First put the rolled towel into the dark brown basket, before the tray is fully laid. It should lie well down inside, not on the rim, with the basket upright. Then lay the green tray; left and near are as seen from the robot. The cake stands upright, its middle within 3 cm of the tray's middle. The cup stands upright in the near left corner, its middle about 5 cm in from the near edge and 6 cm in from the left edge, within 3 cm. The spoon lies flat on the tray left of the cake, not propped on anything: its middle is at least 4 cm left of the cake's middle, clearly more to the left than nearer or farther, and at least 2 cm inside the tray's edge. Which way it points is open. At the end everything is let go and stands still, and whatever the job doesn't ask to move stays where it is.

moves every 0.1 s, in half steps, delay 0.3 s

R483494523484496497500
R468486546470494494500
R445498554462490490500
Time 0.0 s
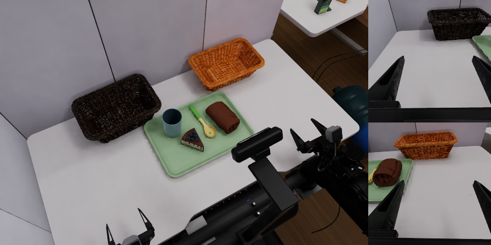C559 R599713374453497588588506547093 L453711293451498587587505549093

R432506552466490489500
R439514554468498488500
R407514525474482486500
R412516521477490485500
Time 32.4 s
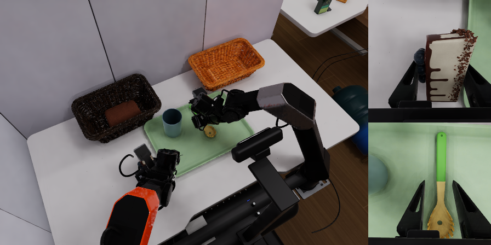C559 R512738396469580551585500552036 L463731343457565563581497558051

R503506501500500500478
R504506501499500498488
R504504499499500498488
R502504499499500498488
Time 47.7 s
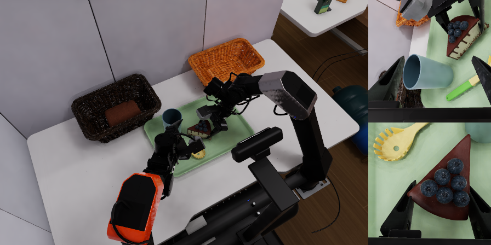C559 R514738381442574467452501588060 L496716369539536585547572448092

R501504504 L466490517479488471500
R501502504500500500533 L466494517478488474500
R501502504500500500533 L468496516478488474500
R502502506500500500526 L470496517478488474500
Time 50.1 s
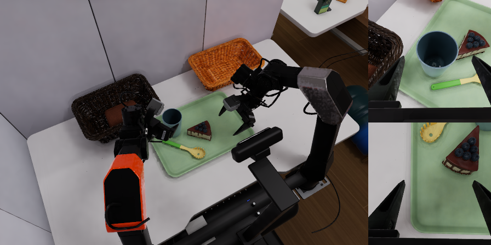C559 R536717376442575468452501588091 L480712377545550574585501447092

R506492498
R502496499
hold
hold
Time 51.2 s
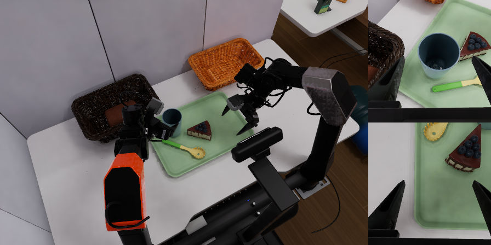C559 R538716375442574468452501588091 L481713380545548575585502448092

L520552520
L516544515
L509526507497500499460
L505512502500500500460
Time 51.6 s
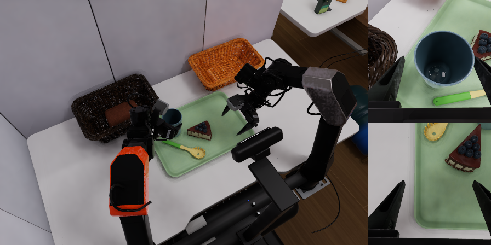C559 R538716375442574467452501588091 L484723385545550574585501448092

L502504499500500500460
L502502499500500500460
L502502499500500500460
L502502499500500500460
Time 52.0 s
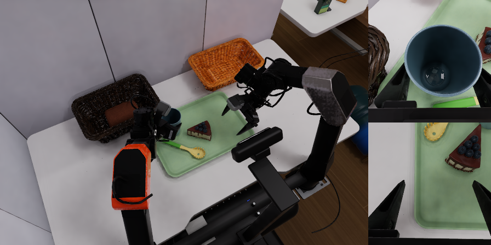C559 R538716375442574467452501588091 L485727386545550574585500448070

L502474499
L502446499
L502452499
L499462504509500501490
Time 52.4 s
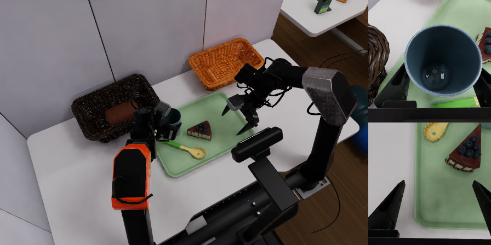C559 R538716375442574467452501588091 L485727386545551573585500448070

L501484502
L500492500
L500492500
L500492500
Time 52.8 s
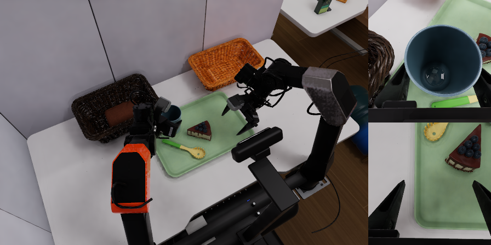C559 R538716375442574467452501588091 L485721386545551574585500448070

L501492502
L501494502
hold
hold
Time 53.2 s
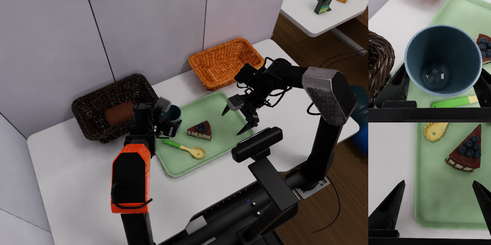C559 R538716375442574467452501588091 L485721386545550574585500448070

L501478474
L502456448
L504452428
L507458425
L507476444
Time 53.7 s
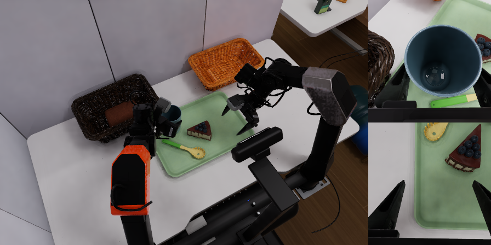C559 R538716375442574467452501588091 L486718381545551573585499448070

L510492445
L514506438
L512510445
L512512451
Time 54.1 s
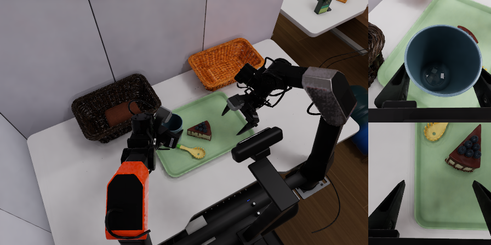C559 R538716375442574467452501588091 L487713370545550574585501448070

L511518455
L513526453
L509516471
L505518485
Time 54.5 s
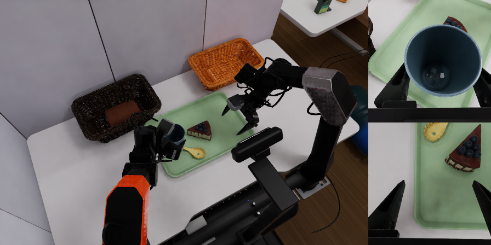C559 R538716375442574467452501588091 L490717360545550574585501448070

L505522492
L505528490
L504526492
L502524495
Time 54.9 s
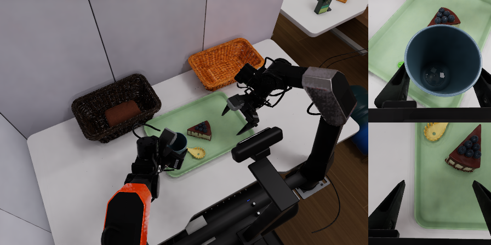C559 R538716375442574467452501588091 L491720355545549575585501448070

L503522497
L504522494
L504522494
L502518495
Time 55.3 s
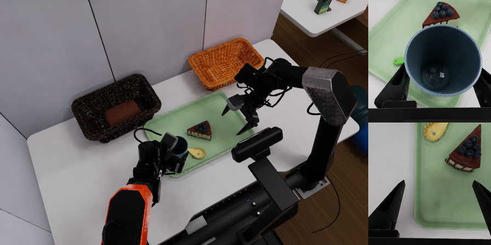C559 R538716375442574467452501588091 L492724354545549575585501448070

L502512499496500499523
L500508500497500499523
L500508500497500499519
L498508501
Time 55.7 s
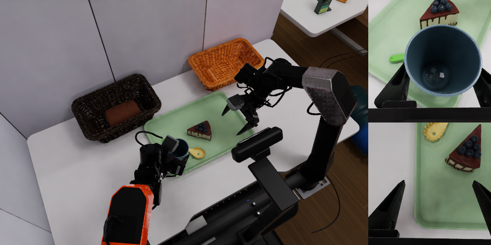C559 R538716375442574467452501588091 L492726353545549574585501448073

L498508501
L500506500
hold
hold
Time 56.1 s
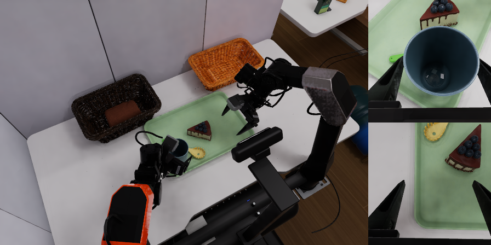C559 R538716375442574467452501588091 L492726354545549574585501448092

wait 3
L484464474
L467428450
L455402429507500502500
L452402420511498502500
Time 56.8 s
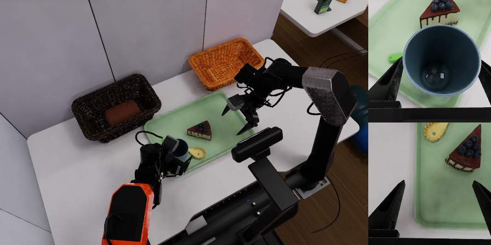C559 R538716375442574467452501588091 L492728351546553571585498447092

L462432431509496501500
L472454453509496501500
L482472468507498502500
L486482473
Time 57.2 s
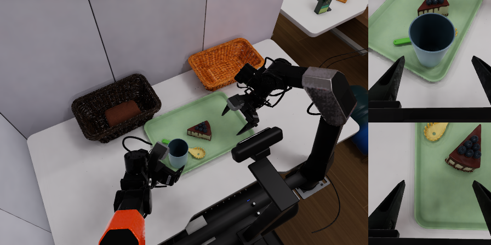C559 R538716375442574467452501588091 L484714337546553572585498447092

L490484478
L491484482
L493486486
L493488486
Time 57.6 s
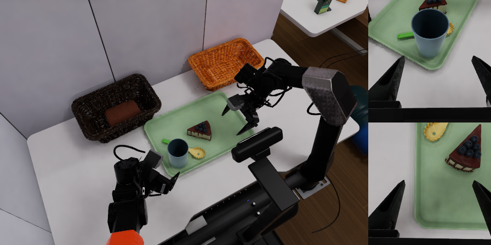C559 R538716375442574467452501588091 L482711332545552573585499448092

L493490486
L493490486
L495492491
L497492497
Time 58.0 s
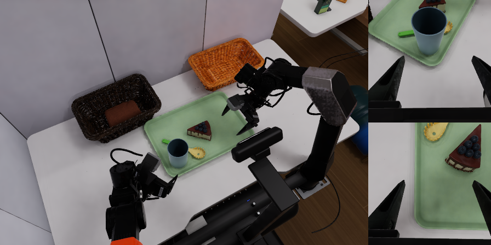C559 R538716375442574467452501588091 L481710329545551573585500448092

L500494500
L500496500
hold
hold
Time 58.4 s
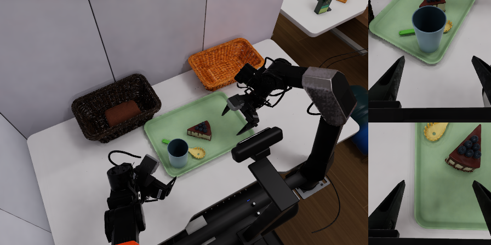C559 R538716375442574467452501588091 L480709328545551573585500448092

hold
hold
hold
hold
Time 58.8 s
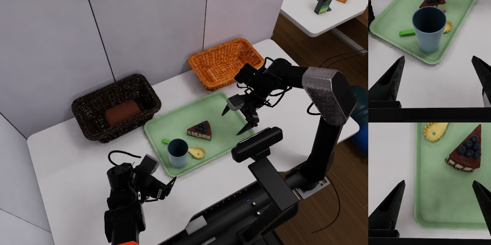C559 R538716375442574467452501588091 L480709328545551573585500448092

hold
hold
hold
hold
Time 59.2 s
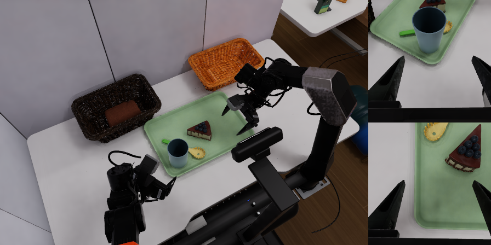C559 R538716375442574467452501588091 L480709328545551574585500448092

hold
hold
hold
hold
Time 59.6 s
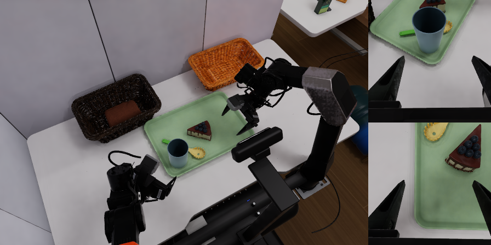C559 R538716375442574467452501588091 L480709328545551574585500448092

done
